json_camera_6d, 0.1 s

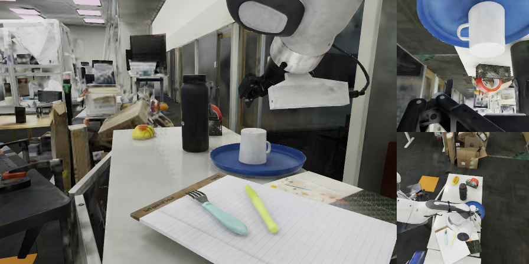R 159 -64 647, -7 44 90, -99 5 -10, 88. Camera 238, 0 -98 -22
{"arm": {"position": [0.159, -0.064, 0.647], "rotation": [0.091, 0.898, -0.431, -0.993, 0.052, -0.102], "gripper": 0.088}}

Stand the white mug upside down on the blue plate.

{"arm": {"position": [0.147, -0.070, 0.644], "rotation": [0.061, 0.894, -0.443, -0.995, 0.018, -0.099], "gripper": 0.088}}
